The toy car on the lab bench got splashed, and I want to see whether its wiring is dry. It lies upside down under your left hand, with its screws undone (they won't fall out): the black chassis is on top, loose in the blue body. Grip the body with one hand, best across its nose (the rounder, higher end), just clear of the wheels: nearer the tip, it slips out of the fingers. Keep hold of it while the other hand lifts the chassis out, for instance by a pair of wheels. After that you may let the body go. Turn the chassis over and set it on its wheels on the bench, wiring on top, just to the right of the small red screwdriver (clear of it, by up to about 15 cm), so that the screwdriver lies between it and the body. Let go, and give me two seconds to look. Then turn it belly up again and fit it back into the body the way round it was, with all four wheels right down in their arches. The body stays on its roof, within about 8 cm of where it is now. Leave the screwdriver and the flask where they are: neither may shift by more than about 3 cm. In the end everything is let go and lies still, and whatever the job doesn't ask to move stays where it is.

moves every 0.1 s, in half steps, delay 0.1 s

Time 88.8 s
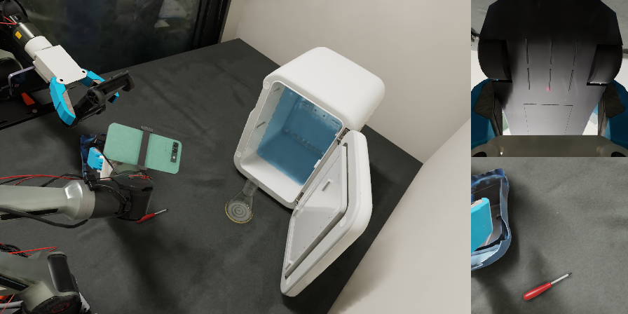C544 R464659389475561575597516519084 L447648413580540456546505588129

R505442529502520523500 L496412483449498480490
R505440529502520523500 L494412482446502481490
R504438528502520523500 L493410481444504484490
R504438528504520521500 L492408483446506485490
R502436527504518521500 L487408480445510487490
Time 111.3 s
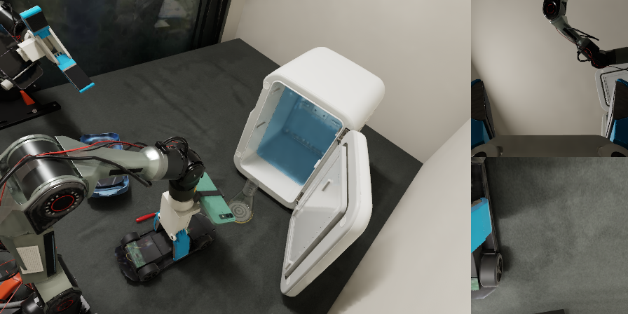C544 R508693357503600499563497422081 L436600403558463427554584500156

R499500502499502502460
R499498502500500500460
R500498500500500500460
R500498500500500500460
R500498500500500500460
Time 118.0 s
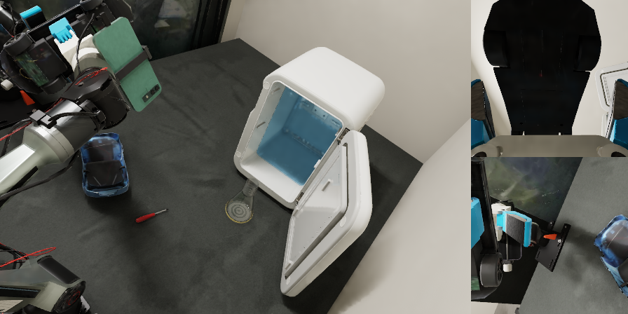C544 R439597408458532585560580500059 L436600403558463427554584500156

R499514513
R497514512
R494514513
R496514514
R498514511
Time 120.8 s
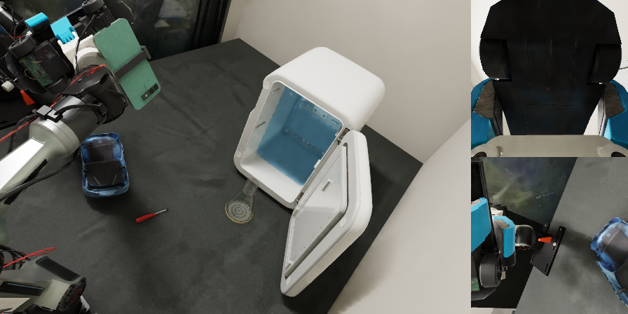C544 R439601413460534585561579497080 L436600403558463428555584501129

R502488482 L496496500
R508482468 L497496501
R516476444504502500500 L496496500
R521476428506506499500 L487484499
R513486440504504498500 L483478497497504493490
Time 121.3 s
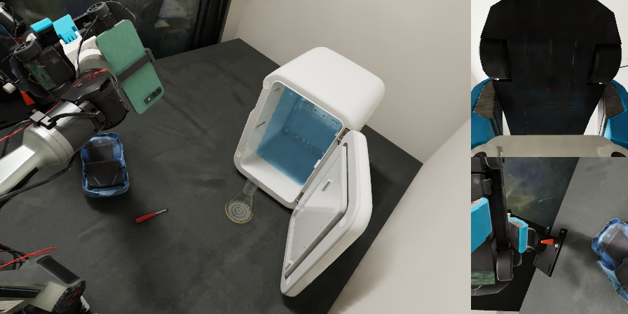C544 R442596408462531587559580497081 L438603403560466428551586502128

R509502444502506497500 L486480501500500493490
R510512445501510494500 L487484502504496490490
R501524453498506492500 L495494509513486487490
R487534468496498491500 L503506514521478485490
R477544481494490491500 L511520521527472483490
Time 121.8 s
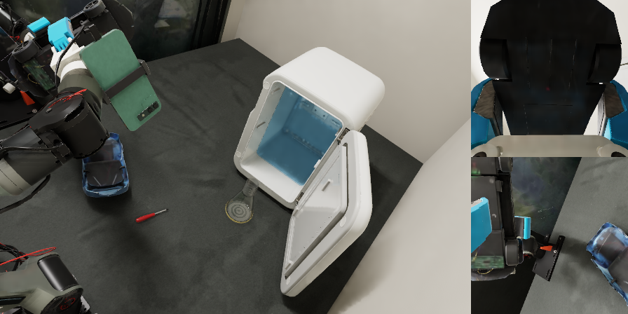C544 R445593397470527592561579497081 L437603403561467428554584507128

R475550487492488490500 L516528524530468486490
R474550489492488490500 L518532525533468488490
R472550488492488490500 L518534525536468487490
R475550487493490489500 L518536525538470488490
R480552490491490488500 L517540522540474489490
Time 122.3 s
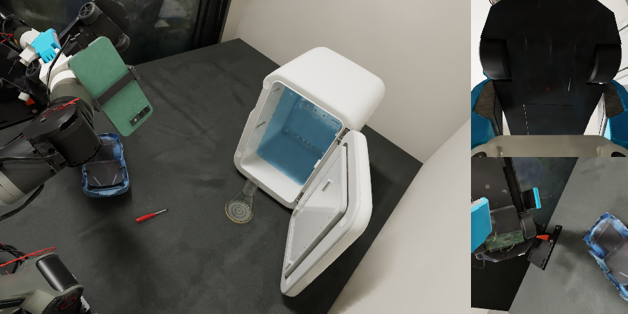C544 R440598394465530589565576500081 L440611406573477435557573538128

R485550491492492486500 L515542521540476492490
R486550492494492487500 L513542520542480493490
R487550490494492487500 L513542517544482494490
R486550489494492487500 L513538517544484494490
R486550489494492487500 L510532513545488495490
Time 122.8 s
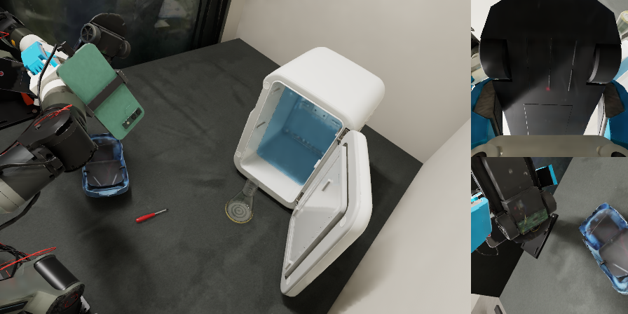C544 R435605392461534586569572502081 L444624409582496442550555567128

R486550489493490484500 L510528513544490497490
R487550487493490484500 L507528511543494498490
R487550487495490485500 L506530509545498499490
R490550487495492485500 L506530509547500501490
R490550487495492485500 L509532508548502502490
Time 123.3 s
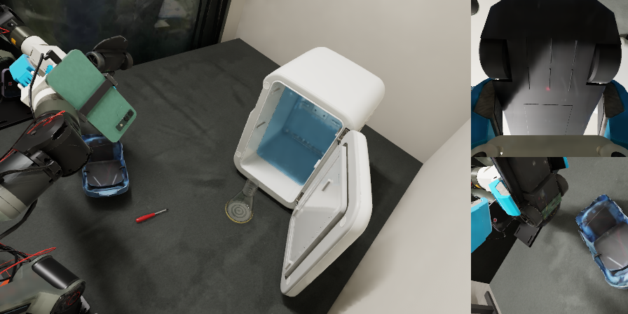C544 R430611389458538582573568506081 L446636412584517449544532584128

R490548487495492485500 L510536506547504503490
R490548487495490485500 L510540506548508506490
R490548487495490485500 L508542502546510509490
R489550484495490485500 L507540500544512513490
R491550485496490483500 L507538500543514515490
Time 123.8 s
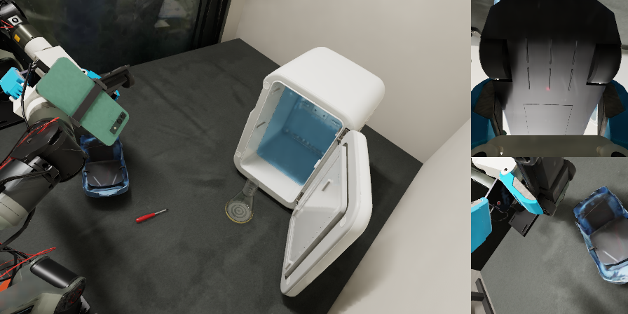C544 R426617387455542579577563510081 L447648413581539456546504588128

R491548485496490483500 L508538502541514514490
R492546486498490485500 L506536501540516515490
R493546484498490485500 L506538501539518517490
R493546484498490485500 L506538501538520519490
R493542484497492486500 L507538500535522519490
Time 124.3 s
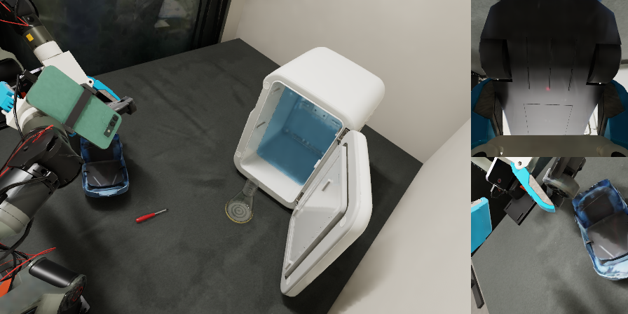C544 R422623384453546575580557516081 L448659413568563463557485581128

R496538488496494488500 L506538499531524522490
R501532491497496489500 L504540498530524523490
R505526496498498492500 L502540497526526526490
R507522497497498493500 L500540496525528527490
R506520499496498495500 L498538496521528527490
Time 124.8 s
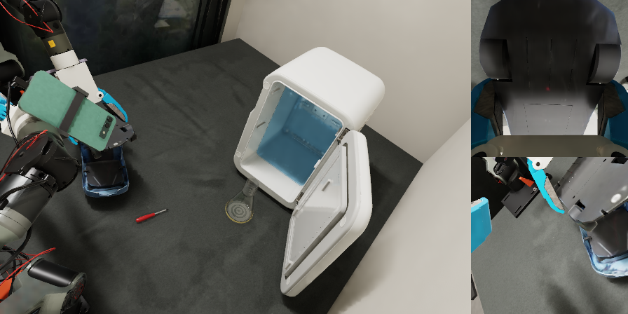C544 R420627382452548574582554519081 L448669413549581469573480565128

R506518499496498495500 L496534495518528525490
R502518497 L495528497511522521490
R500516493 L493522496507520519490
R499512494 L493516496505516515490
R498508496 L493514496505514515490
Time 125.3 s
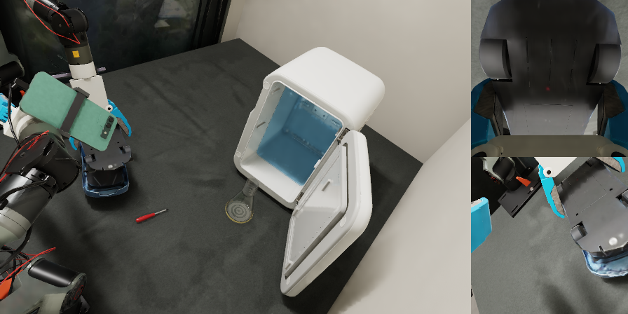C544 R421628381453549573583552519081 L449677413531591471586486549128

L490514496503514514490
L490510496503512511490
L489508498503510511490
L490508496502510513490
L489504498501508510490
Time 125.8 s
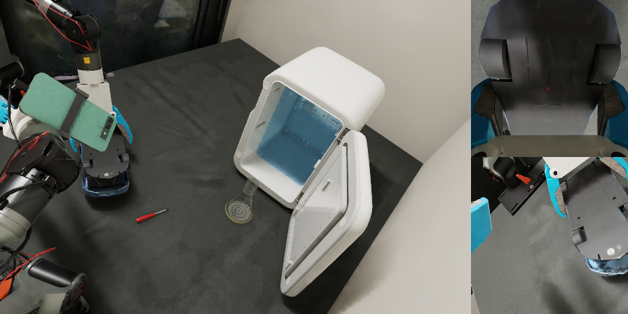C544 R421628381452549573583552519081 L449680413522593472591491541128

L488500497500504507490
L487498499
L488496497
L489496498
L489496498
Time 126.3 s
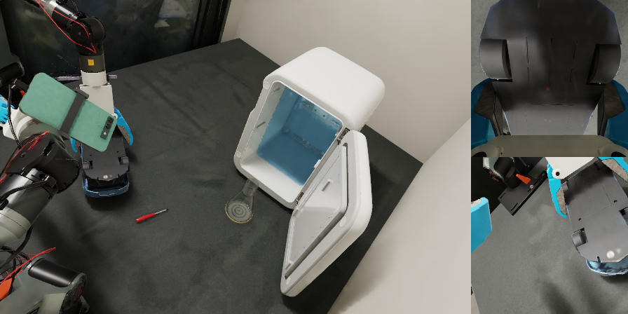C544 R421628381452549573583552519081 L449681413520594472592492539128

L489496498
L494498499
hold
hold
hold
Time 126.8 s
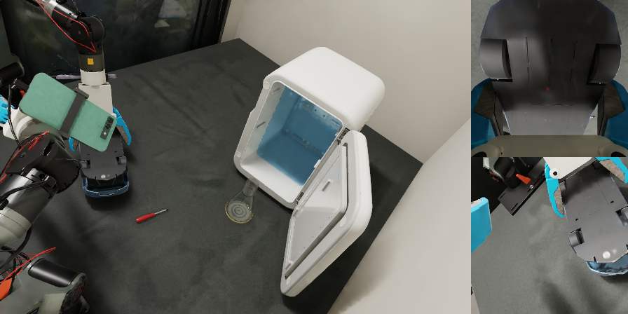C544 R421628381452549573583552519081 L448680412518594472592494539128

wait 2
L500504500
L500510500503500502490
L501516498504498505490
L503520499504498505490
L502522501505500503490
L499518502505502503490
L502518501505502503490
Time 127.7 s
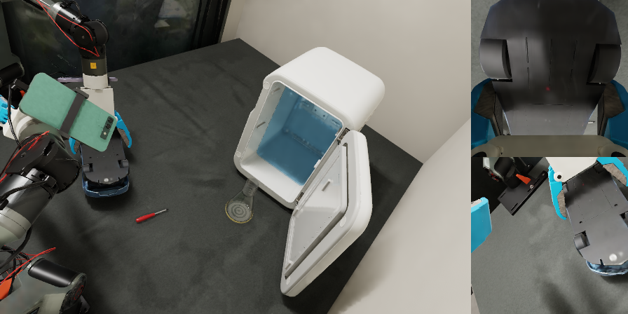C544 R421628381452549573583552519081 L448682412516595473591497541128

L502518501
L501512503
L500508504
L500506504
L501506503
L500506504
L500506504
L501506503
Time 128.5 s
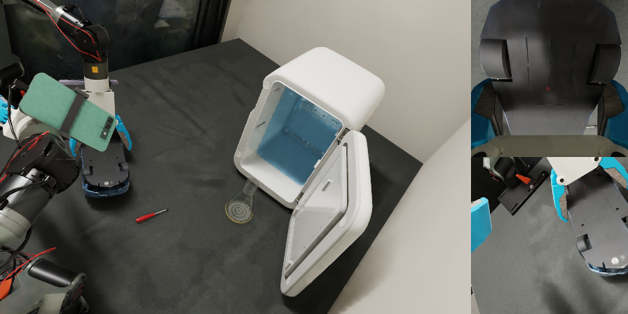C544 R421628381452549573583552519081 L448684412514595474591498541128

L501506503
hold
hold
hold
hold
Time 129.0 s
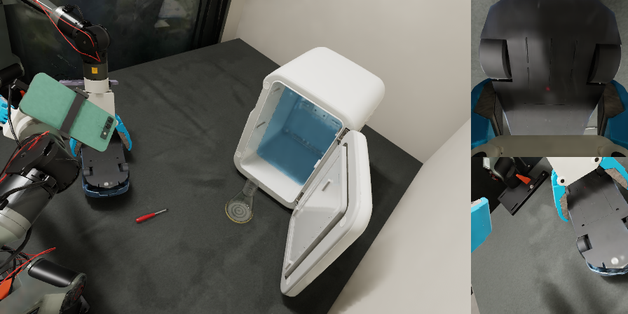C544 R421628381452549573583552519081 L448685412514596475591497540128

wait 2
L498502499
L499506497
L499514497
L499518497
L501516498
L502514497
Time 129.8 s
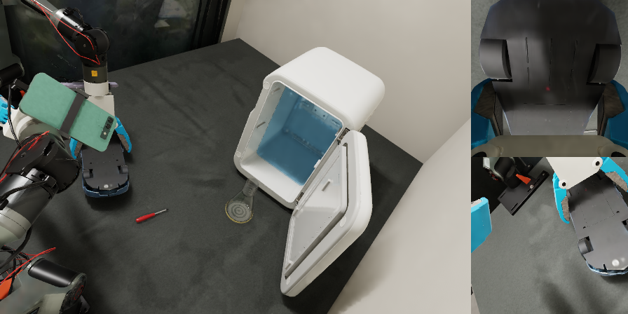C544 R421628381452549573583552519081 L448687412514596475591497541128

L502512497
L500514496
L500514496
L500512496
L499508494
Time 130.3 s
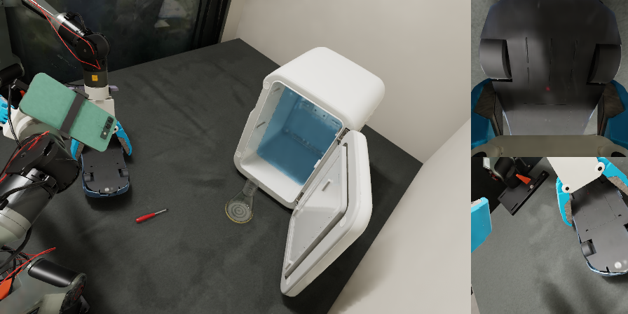C544 R421628381452549573583552519081 L448690412515596475591497541128

L498506496
L498506496
L498506496
L498506496
L498506496
L498506496
L499506497
L498506499
L498504499
L498504499
L498504499
L498504499
L498504499
L498504499
L497504501
L497504501
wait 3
L497502501502500501529
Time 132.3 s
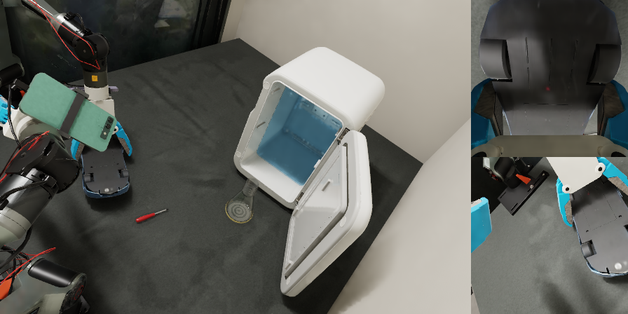C544 R421628381452549573583552519081 L449690411515596475591496540128

L497502501502500501529
L497494501502502501523
L499476506
L496448510499500494500
L494426513496500491500
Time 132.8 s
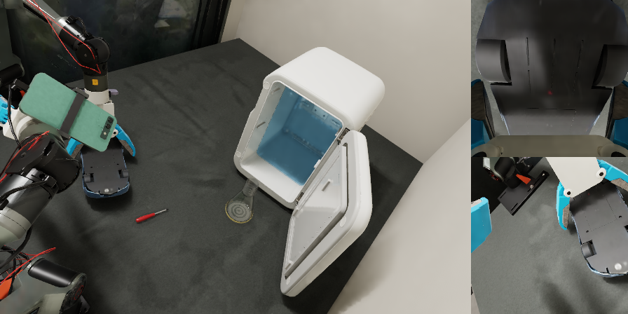C544 R421628381452549573583552519081 L448692411514596475592497540156

L490396517493500481500
L485376521491500473500
L482372526489500468500
L476380528489498468500
L479408527492498474500
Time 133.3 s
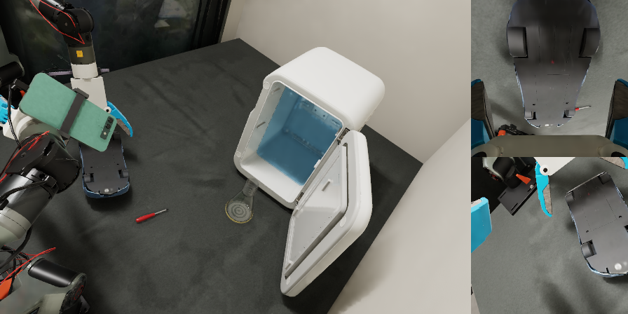C544 R421628381452549573583552519081 L446674412527591469591487540156

L486430522494498480500
L494456517497500486500
L499470513499500490500
L503476511500498493500
L503478511499498494500
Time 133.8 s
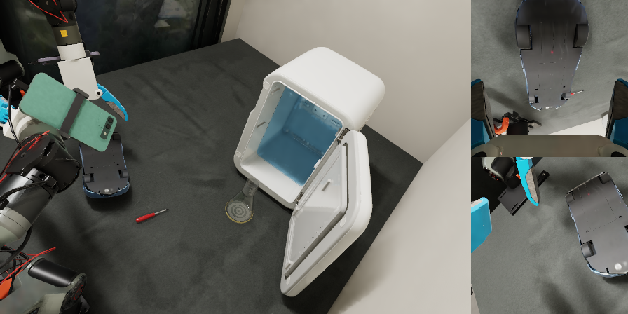C544 R421628381452549573583552519081 L443666414535587466589480540156

L503478511
L503478511
L502482508
L501488506
L500492504
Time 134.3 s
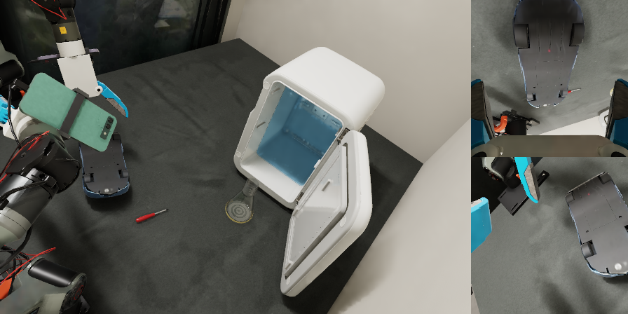C544 R421628381452549573583552519081 L443664415537586466589479541156

L499496502
hold
hold
hold
hold
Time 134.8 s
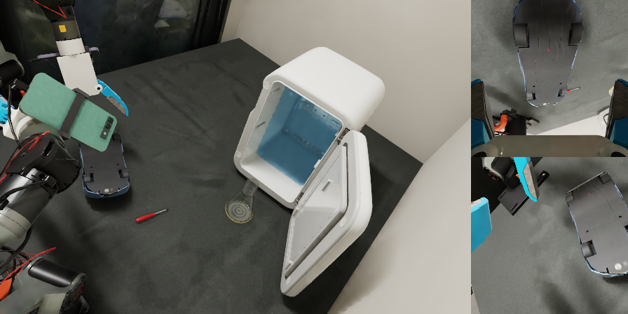C544 R421628381452549573583552519081 L443663415537586466589478541156

hold
hold
hold
hold
hold
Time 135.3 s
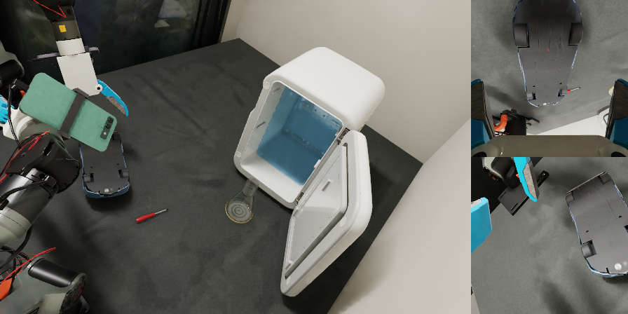C544 R421628381452549573583552519081 L443663415537586466589478541156

hold
hold
hold
hold
hold
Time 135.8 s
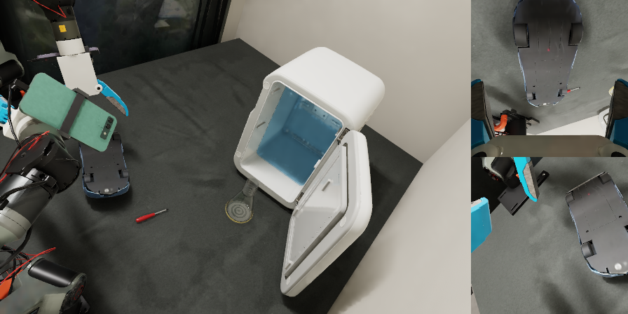C544 R421628381452549573583552519081 L443663415537586466589478541156

done
